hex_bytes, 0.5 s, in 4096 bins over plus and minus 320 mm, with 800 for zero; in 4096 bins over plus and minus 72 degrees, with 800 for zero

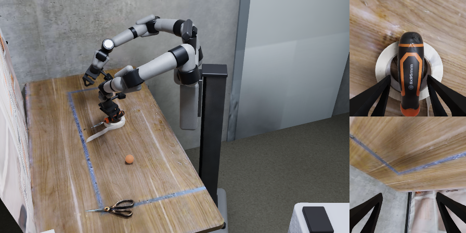R -480 1071 1934, -44 84 31, -28 20 -94, 89. L -338 1203 1756, 18 97 17, 68 0 -74, 59. Base. Camera 1247, 0 56 83, 100 0 0

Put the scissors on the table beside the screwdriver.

80080080080080080001484B80A7A07F980881E544800800800
